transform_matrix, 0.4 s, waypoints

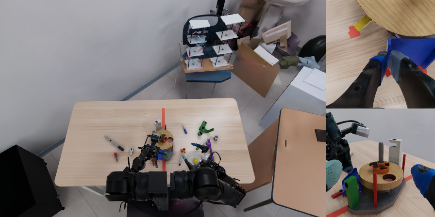R 227 -140 181, 60 78 17, 80 -61 -1, 84. L 259 50 84, 31 -9 -95, -28 -96 0, 2. Camera -131 -18 1224, 52 1 -86, -2 -100 -2
right matrix: -0.095 0.795 0.599 0.227 -0.138 -0.606 0.783 -0.140 0.986 -0.008 0.167 0.181; gripper: 0.084
left matrix: 0.908 -0.283 0.309 0.259 -0.267 -0.959 -0.095 0.050 0.323 0.004 -0.946 0.084; gripper: 0.002

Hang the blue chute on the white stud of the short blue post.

right matrix: -0.095 0.796 0.598 0.226 -0.138 -0.606 0.784 -0.140 0.986 -0.008 0.167 0.181
left matrix: 0.911 -0.282 0.302 0.258 -0.268 -0.960 -0.088 0.049 0.314 -0.001 -0.949 0.078; gripper: 0.000
